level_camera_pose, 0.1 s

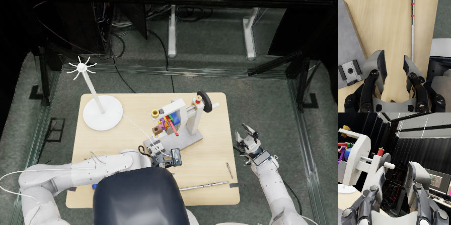R 312 967 408, -57 -70 44, 79 -31 53, 36. L 37 1113 276, 66 75 10, 17 -2 -98, 29. Camera 1255, 2 90 44, 100 -2 0
R578742352443430544579469553036 L509778319566575510517498402029

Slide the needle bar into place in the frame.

R579742344450434556585473545037 L517782315556583507517497402028
